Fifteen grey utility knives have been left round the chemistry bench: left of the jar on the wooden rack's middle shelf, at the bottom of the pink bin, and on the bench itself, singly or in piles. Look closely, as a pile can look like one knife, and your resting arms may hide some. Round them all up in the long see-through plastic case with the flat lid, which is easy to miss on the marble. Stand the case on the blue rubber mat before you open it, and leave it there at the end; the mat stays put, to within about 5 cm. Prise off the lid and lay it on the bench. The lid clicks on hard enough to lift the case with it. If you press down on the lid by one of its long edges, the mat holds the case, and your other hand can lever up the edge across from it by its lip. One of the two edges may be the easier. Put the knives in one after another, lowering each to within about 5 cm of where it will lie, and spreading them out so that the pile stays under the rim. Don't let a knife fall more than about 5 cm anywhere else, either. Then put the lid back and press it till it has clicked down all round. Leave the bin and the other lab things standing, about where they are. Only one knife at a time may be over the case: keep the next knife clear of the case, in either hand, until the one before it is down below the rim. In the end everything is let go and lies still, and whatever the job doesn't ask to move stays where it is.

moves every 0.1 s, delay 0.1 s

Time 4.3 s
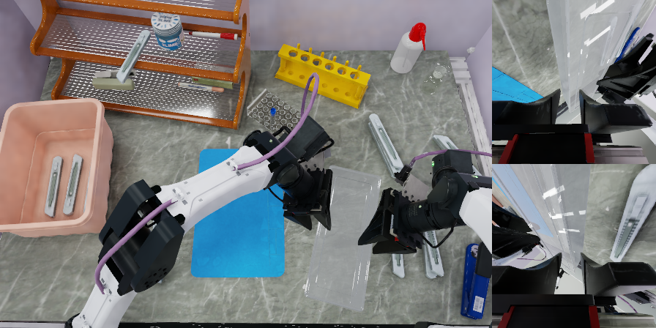C565 R557697299442581508577558474040 L534696309555582484579443479040

R493499521511502496500 L514510497
R493493526513502495500 L516509496503500502500
R500488523511502495500 L512493498504500500500
R504483520510502497500 L507477501506500499500
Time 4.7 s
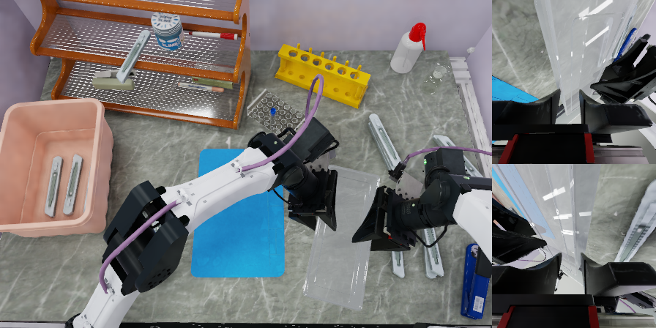C565 R554697300443582510578558477040 L537696309555582484579442479040

R499472520509502498500 L504467502506500498500
R494462519508502499500 L500459504505500498500
R479469522506500500500 L484465505504499498500
R465479525503499501500 L469473506503498498500
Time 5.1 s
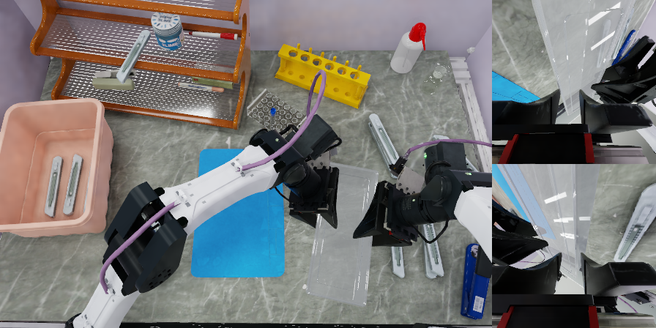C565 R554694302446583511581555479040 L536694310554583486580444479041

R453486528503498503500 L457479507503496497500
R448489532503498504500 L454481508503496496500
R449489535506500504500 L456480513505496495500
R450488537507500503500 L457479517506496494500
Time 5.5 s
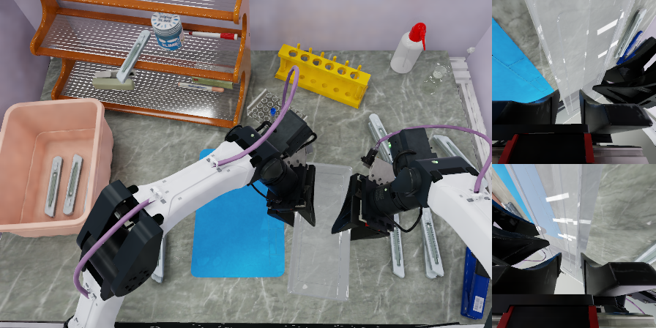C565 R542692305446584504582554484040 L523693311551585487584447485041

R449487537507500503500 L457480517506496493500
R449488538507500503500 L457481515506496494500
R450489538507500503500 L456482512505497494500
R450489538508500503500 L456483509505497495500
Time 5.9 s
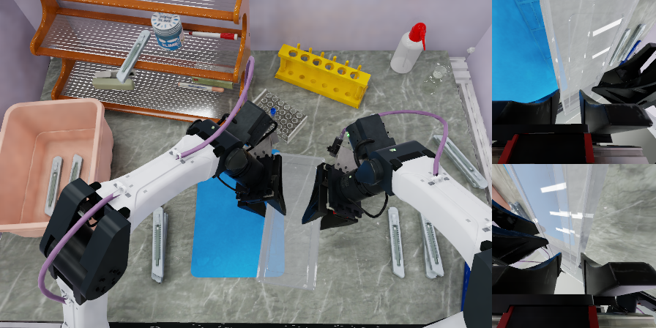C565 R528692311445583500583555489040 L509692316552585492585447491041

R450489536507500502500 L456484509504498495500
R450489534507499502500 L456484509504497495500
R450490533506499502500 L457486510504498495500
R450491531506498502500 L457488506504498495500
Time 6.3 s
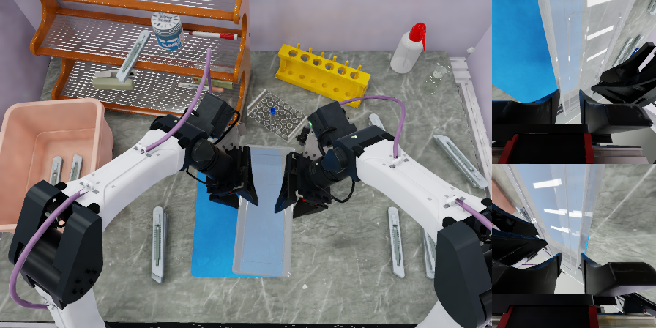C565 R514693317445583498583555494040 L495692321553585497585447496041

R463500524505500502500 L470500503502500496500
R476509517504501501500 L482512499500501497500
R490512513504503501500 L495515497500503496500
R495513515505504502500 L498517497501503497500
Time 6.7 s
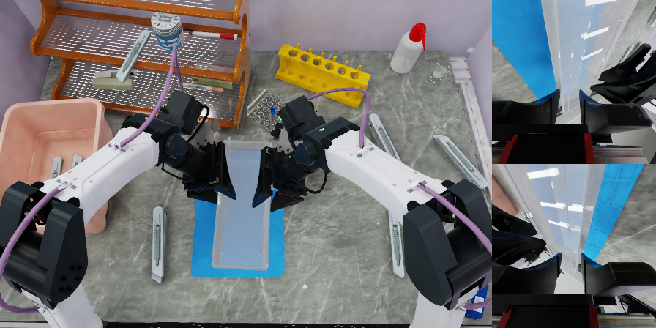C565 R504695320445583495583555497040 L485694324553585499585447500041

R501511516506503502510 L497516496500503497510
R505509517506502503510 L495515497500503498510
R510499516507502502508 L489504497502502498507
R514489513508502502500 L483493496503502499500
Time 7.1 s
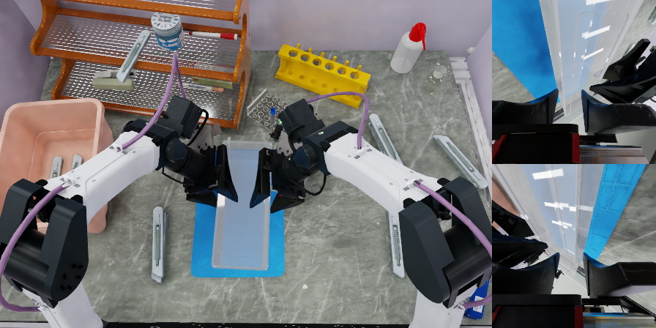C565 R504697321444583496583556497050 L485696324555583499583445499050

R522483514507502510493 L484483497503501500500
R529477514507503517493 L486472499502501502500
R528477514506503528491 L491464498
R520477514507502536500 L497458499503501502500
